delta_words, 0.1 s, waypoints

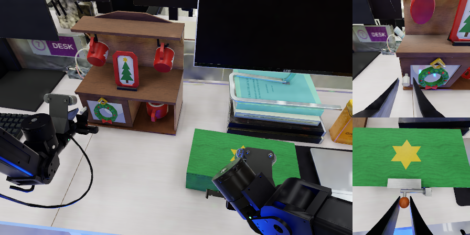R 153 518 257, 10 79 60, 98 1 -18, 18. L -287 519 516, 16 20 97, 99 0 -16, 31. Camera 607, 0 72 69, 100 0 0

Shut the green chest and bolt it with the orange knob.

R right 4 away 1 cw 1 tipright 1 close 13 L right 1 down 4 away 5 tipnear 1 open 1
